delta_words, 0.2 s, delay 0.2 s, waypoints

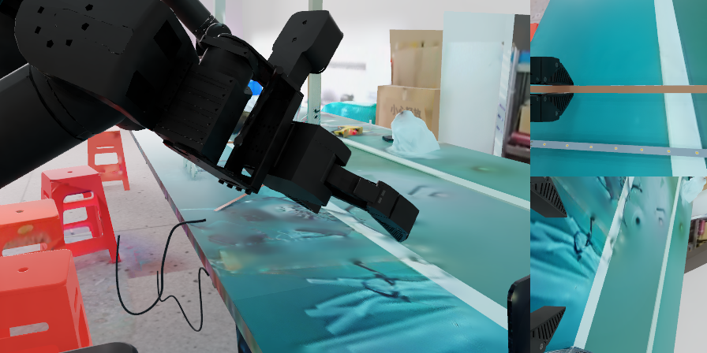R 114 186 499, 58 60 54, 67 1 -74, 108. L -191 277 1451, -27 88 40, 27 47 -84, 9. Camera 340, 0 26 97, 100 0 0

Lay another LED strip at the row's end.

L down 11 tipaway 0 close 9
